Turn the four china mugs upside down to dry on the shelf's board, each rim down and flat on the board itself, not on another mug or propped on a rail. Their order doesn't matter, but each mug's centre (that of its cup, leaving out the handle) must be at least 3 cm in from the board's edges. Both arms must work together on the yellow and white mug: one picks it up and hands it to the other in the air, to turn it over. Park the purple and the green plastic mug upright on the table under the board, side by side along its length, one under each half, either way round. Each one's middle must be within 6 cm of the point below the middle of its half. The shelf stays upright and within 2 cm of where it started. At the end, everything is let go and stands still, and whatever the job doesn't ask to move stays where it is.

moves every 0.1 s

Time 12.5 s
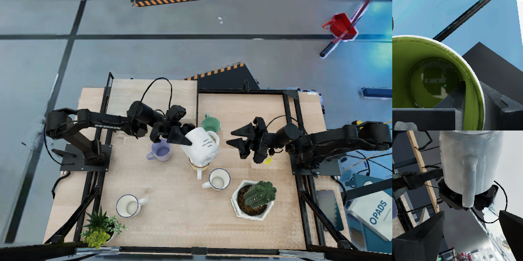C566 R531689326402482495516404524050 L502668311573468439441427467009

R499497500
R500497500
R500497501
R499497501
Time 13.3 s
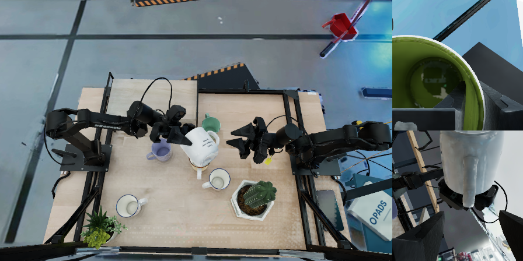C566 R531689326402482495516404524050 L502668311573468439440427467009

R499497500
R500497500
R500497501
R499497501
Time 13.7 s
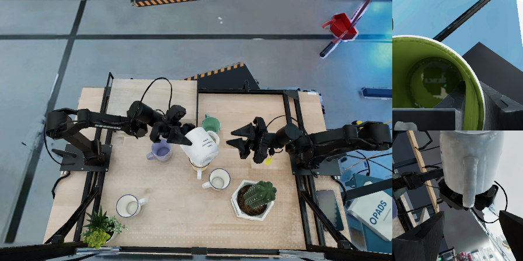C566 R531689326402482495516404524050 L502668311573468439440427467009

R499497500
R500497500
R500497501
R499497501
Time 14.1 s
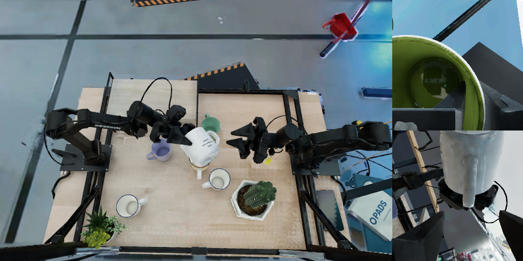C566 R531689326402482495516404524050 L502668311573468439440427467009

R499497500
R500497500
R500497501
R499497501
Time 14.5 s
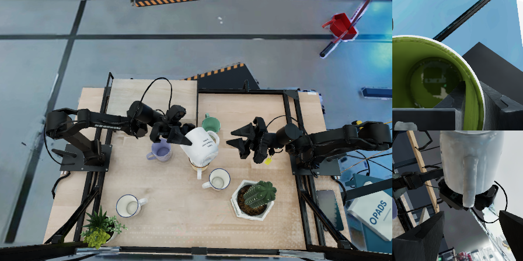C566 R531689326402482495516404524050 L502668311573468439440427467009

R499497500
R500497500
R500497501
R499497501
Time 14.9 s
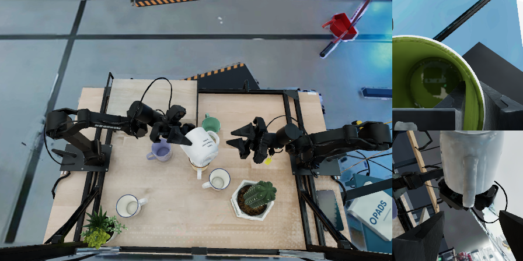C566 R531689326402482495516404524050 L502668311573468439440427467009

R499497500
R500497500
R500497501
R499497501
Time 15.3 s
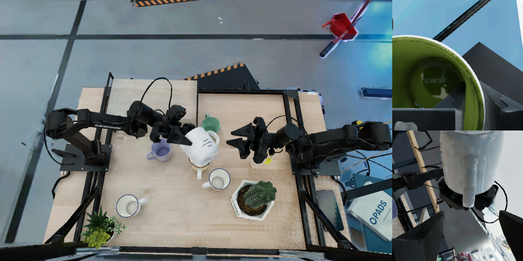C566 R531689326402482495516404524050 L502668311573468439440427467009

R499497500
R500497500
R500497501
R499497501
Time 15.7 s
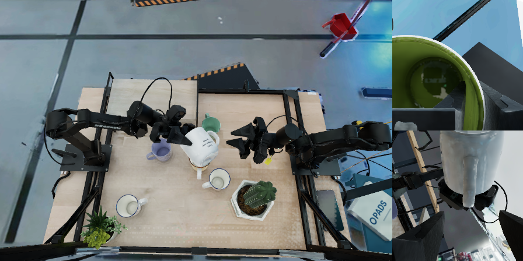C566 R531689326402482495516404524050 L502668311573468439440427467009

R499497500
R500497500
R500497501
R499497501
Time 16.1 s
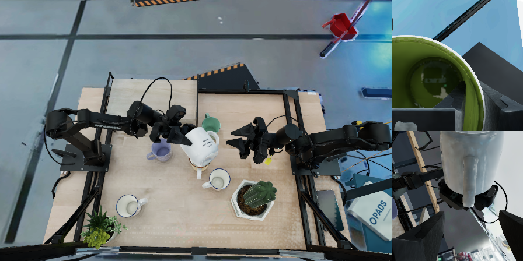C566 R531689326402482495516404524050 L502668311573468439440427467009

R499497500
R500497500
R494497503500500504500
R487496505500499506500
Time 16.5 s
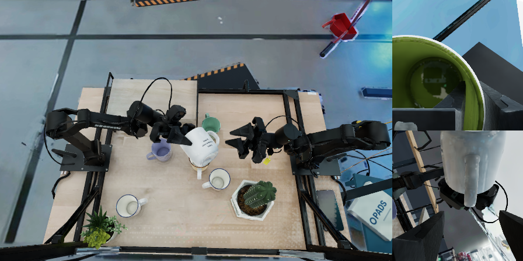C566 R530689326402480495518405524050 L502668311573468439440427467009

R476491505500499506500
R468489504500499504500
R478491502
R482493501
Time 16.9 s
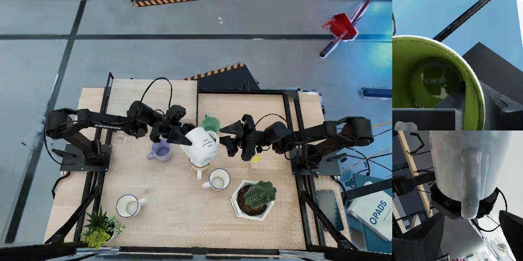C566 R520686327403476493522406525050 L502668311573468439440427467009

R479492500
R479490500
R484492501
R492495501500501501460
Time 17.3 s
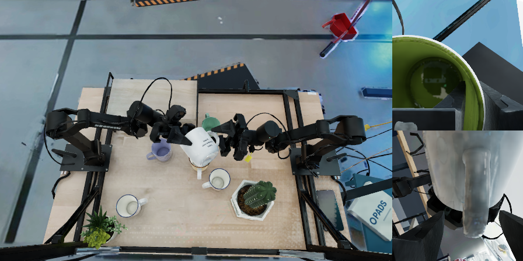C566 R514685327403476493522406525044 L502668311573468439440427467009

R497497501500501501460
R499498501500500501463
R499498500500500501482
R500497500500500501485
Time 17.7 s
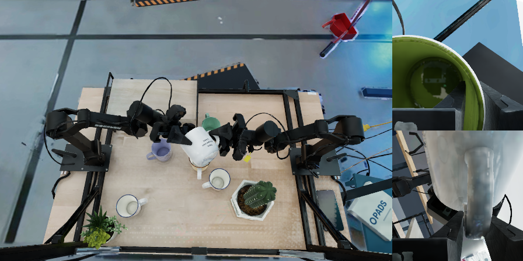C566 R513685327403475494522406525016 L502668311573468439440427467009

R500497500500500500486
R500497501500500500485
R499497501 L500500500500500500526
R499497501 L500501500500500500526
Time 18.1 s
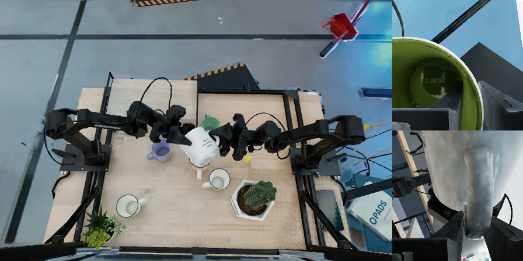C566 R513685327403477493521406525016 L502668311572468439440427467022

R499498501 L500500500500500500520
R500495500
R500494500 L501502500
R500494501
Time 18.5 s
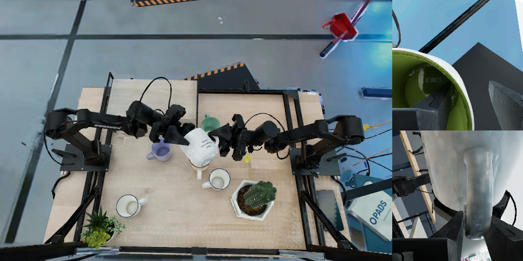C566 R513686327403478493520405525015 L502667311572468439440428467033

R500494501
R500494501 L491506508
R500494500 L481510517
R500494500 L474514521500500502500
R500494501 L472515519500500503500
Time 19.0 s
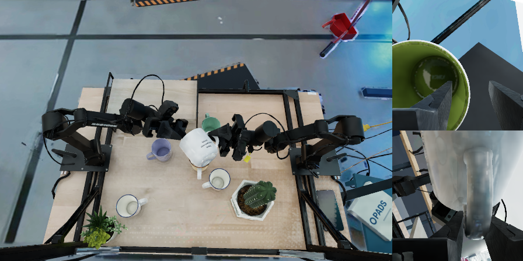C566 R513686327403478493520405525015 L494671317573468439440427467033

R500494501 L477515516500499504500
R502494498498501502490 L483516503501498509500
R503494495496502501490 L487519492502498514500
R499494500494503500490 L489522486503497516500
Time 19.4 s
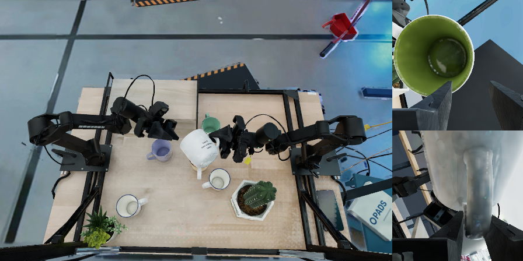C566 R513686326403478495520406528015 L487678317578480441452420464033

R494495507493504499490 L490521484503497515500
R490495513491505499490 L490520483503497515500
R487496515490505500490 L488520483503497516500
R485497518488506499490 L486520482504496517500
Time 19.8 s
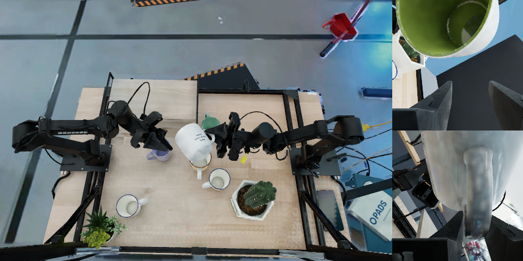C566 R509687330402482505519409538015 L482685311583499444471413459033

R484497521487506499490 L486520482504495517500
R482498524486507498490 L484520482505495518505
R480498525485507499490 L482520483505496519505
R478499528483508498490 L480518484505496519500
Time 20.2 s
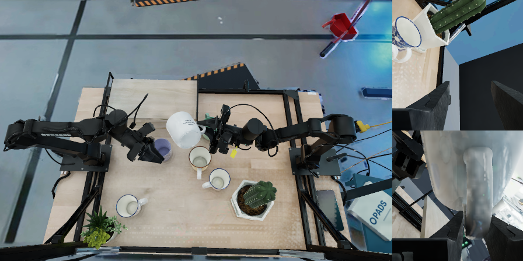C566 R502689339402489518519417553015 L474693303583524449496412452038

R478500529482508498490 L480518485506496519500
R477501530482509498490 L479517485506496519500
R477501530482509498490 L478517486506496519500
R485497519489506500490 L486511492503498512500
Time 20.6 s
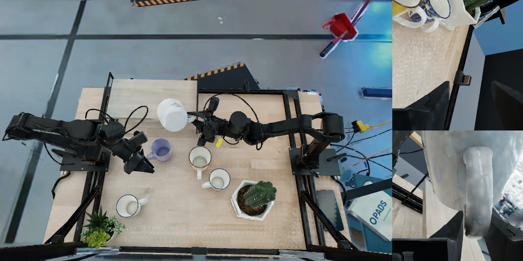C566 R493692351405500532523431569015 L466699298576548457520419445038

R486498519489506500490 L486510493504498512500
R481500523486507499490 L481513490505498515500
R485497519489505500490 L485510492504498512500
R486498521489506500490 L485511493504497512500
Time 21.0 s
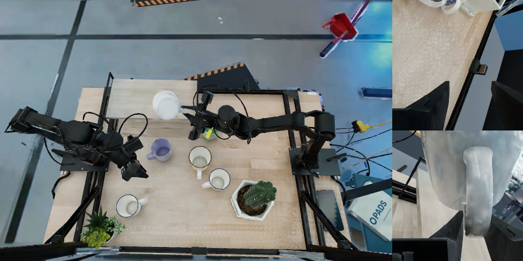C566 R487695358409509540528441576015 L459703295568562461534426442038

R482500524485507500490 L479514489505497515500
R487498518489506500490 L485511493504498512500
R487499520489507500490 L484511493505498512500
R482501523486507499490 L478514490506497515500
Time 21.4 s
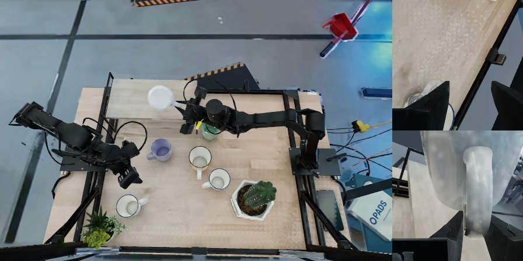C566 R481698366413520546533454582015 L451707291557576467548438438038

R479504528482509500490 L472516486507496519500
R481505530482510499490 L472516487508496519500
R481506528482510499490 L471515486508497519500
R481504528482510500490 L471515485508497519500
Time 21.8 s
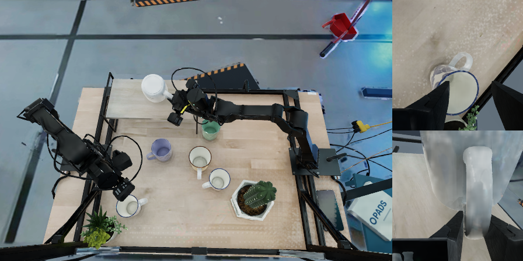C566 R473703377422536551544475586015 L440713286536591479565459436038

R483503527484509501490 L471516485508496519500
R486504524485508500490 L471517486508496518500
R492499514492505501490 L482510491505497511500
R495498511494504501490 L489513494504498507500
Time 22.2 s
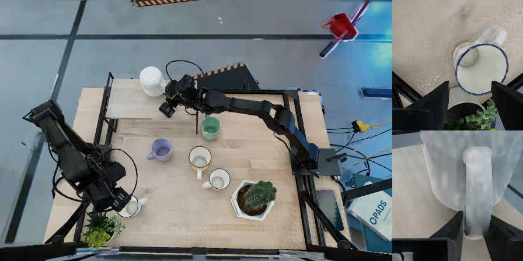C566 R469708385428546552553489584015 L430718281518598488575479437038

R495500511494504501490 L491518495504499506500
R495500511493504502490 L490520495503499507500
R497498509496503502490 L493514497502499505500
R497499505498502502490 L496506498
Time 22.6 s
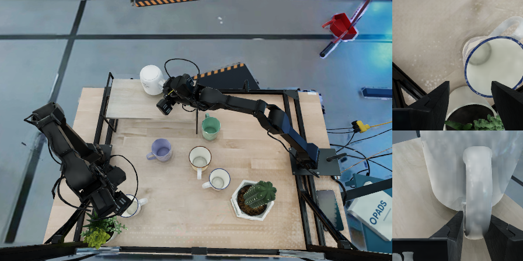C566 R467711389431551552557495582015 L427723279512599492577486437038

R498500504498501502490 L498502499
R498501503
R499499504499501502490
R499497503
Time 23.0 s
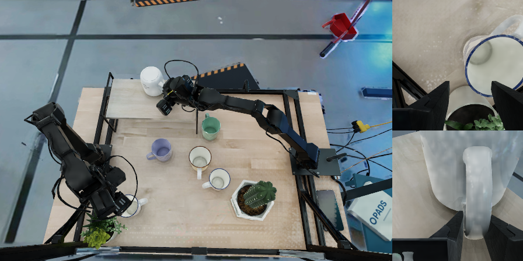C566 R467714390431552551558497581015 L427723279511599492577486437038

R499497502499501502490
R499497503
R499496503499501502490
R499496503
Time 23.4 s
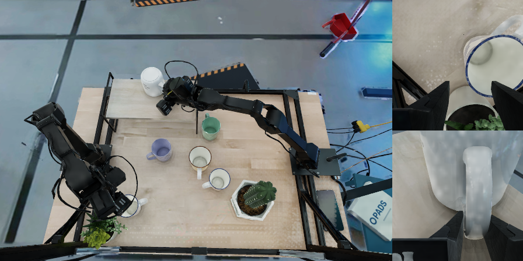C566 R467716390432553551559499581015 L427723279511599492577486437038

R499494502
R499494501
R499494501
R499494501
R500493501
R500493501
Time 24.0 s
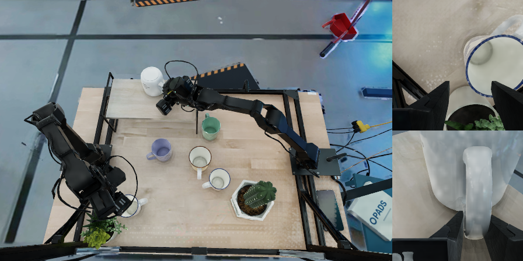C566 R467716390432552551559499581015 L427723279511599492577486437038

R500494501
R500494501
R500494501
R499494501
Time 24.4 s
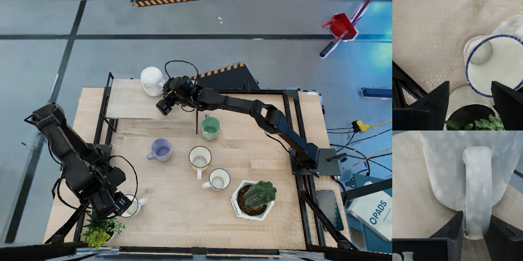C566 R467716390432552551559499581015 L427723279511599492577486437038

R499494501
R500493501
R500494501
R500493501
